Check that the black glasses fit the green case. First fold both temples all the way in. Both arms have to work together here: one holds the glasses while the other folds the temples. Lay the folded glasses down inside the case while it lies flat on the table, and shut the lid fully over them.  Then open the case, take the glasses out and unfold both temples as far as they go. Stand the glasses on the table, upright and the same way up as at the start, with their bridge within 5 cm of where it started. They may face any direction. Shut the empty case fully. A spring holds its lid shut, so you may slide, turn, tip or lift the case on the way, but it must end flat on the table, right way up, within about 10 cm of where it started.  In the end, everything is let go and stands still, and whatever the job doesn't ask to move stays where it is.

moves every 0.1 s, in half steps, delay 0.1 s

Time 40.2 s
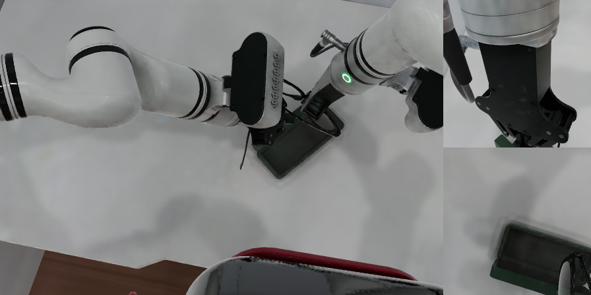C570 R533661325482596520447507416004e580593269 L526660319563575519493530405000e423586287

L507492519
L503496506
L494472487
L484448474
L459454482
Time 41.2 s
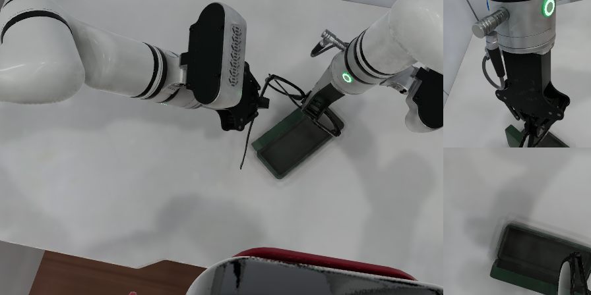C570 R533661325482596520446507416004e580593269 L514649319564575519492531405000e413579283

L497534505
L525528492
L536520486
L545512491
L544510497
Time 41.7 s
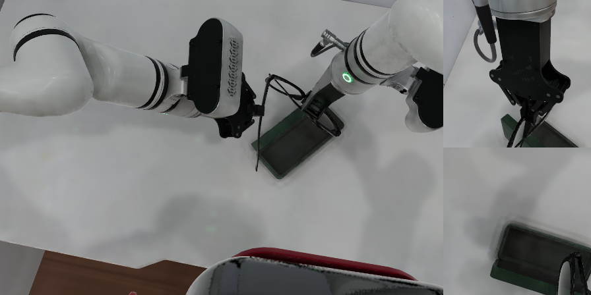C570 R533661325482596520446507416004e580593269 L516656319563575519494530405000e415583282

L528506500
L522504500
L519504507
L521502507
L514502502e515514504
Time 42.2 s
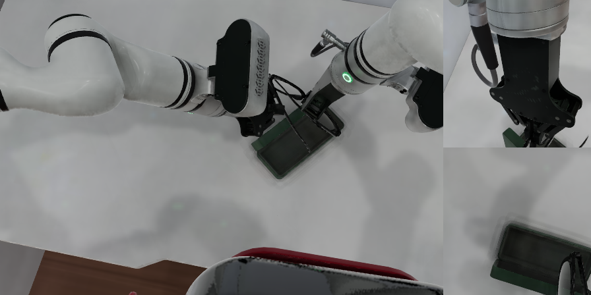C570 R534661325482596520446507416004e580593269 L522657321564575519494530405000e420586285

L512502500e512512502
L511502504
L511502506
L513502504
L511500502
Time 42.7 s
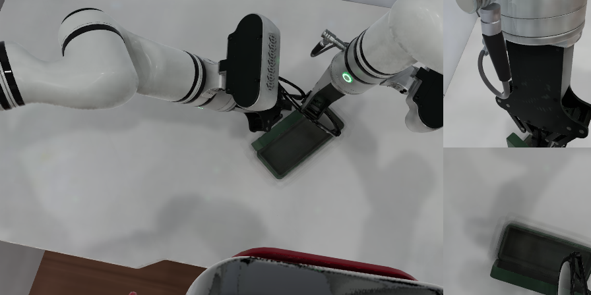C570 R534661326482596520446507416004e580593269 L525657322564575519494530405000e423587286

L506500499
hold
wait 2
L480482491
L457462485
L447464488
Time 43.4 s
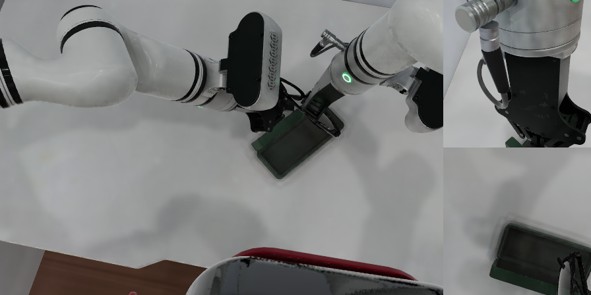C570 R533661325482596520447507416004e580593268 L524655321564574519493530405000e422586286

R508504497507490495497 L453484495498490502500
R513506492513480490497 L459496498496484503500
R517508489515476490497 L471522511497476507500
R519508491515476490497 L481542521497468507500
R521508491515476490497 L493552517497470507500
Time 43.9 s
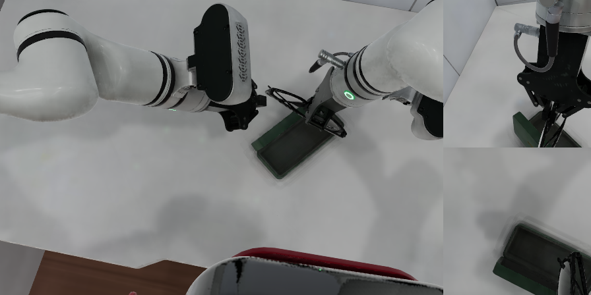C570 R535662323484595525461517410004e583596266 L515653322559576526508527404000e416584282

R519508493515476490497 L499554516495470507500
R519508493515476490497 L501554518495468505500e542568485
R519506493515476490497 L499554518495468505500e546568481
R519506491515476490497 L499554516495468505500
R519506491515476490497 L501552516495468505500
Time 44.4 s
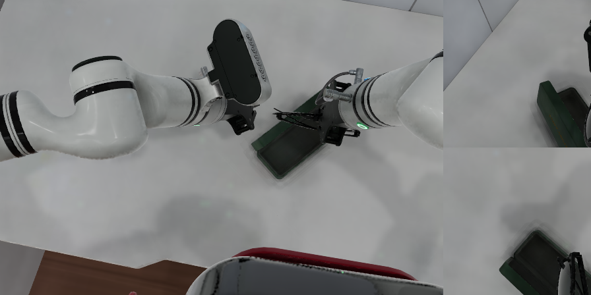C570 R538664320486593534485532406004e590599261 L513667328545580539535524410000e424599280

R519508491516474487497 L503530506496482503500
R521510493518470487497 L504510497
R519512493518470487497
R519512493516472487497e527516463
R512514496515474490497e521516466
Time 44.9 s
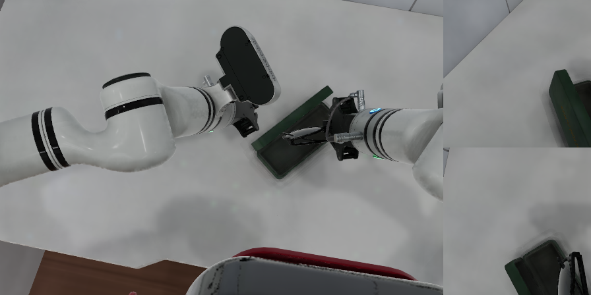C570 R542666318486589544515546412004e598602254 L513672329539582542545523413000e430604278

R510516498515476492497
R506516501513478492497
R505516505513480492497
R499518508513480492497
R500520510511484492497
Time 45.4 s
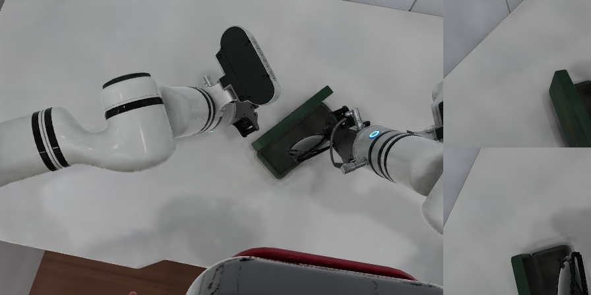C570 R542671318482584551537554424004e602604248 L513672329539582542545523414000e430604278

R500514510507490495497
R499512508505492495497
R497512507504492497497
R495512505504492497497
R495510505506492497497
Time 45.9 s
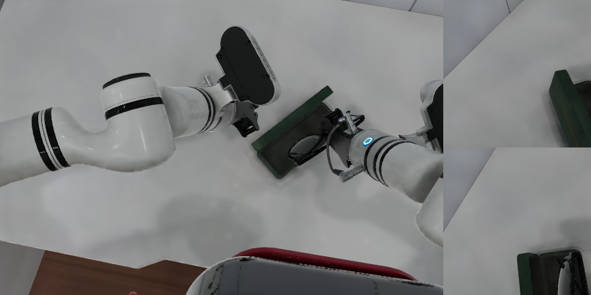C570 R542674320481582554547556432004e602605246 L513672329539582542545523414000e430604278

R497510505506492497497
R497512505504492497497
R499508504
hold
hold
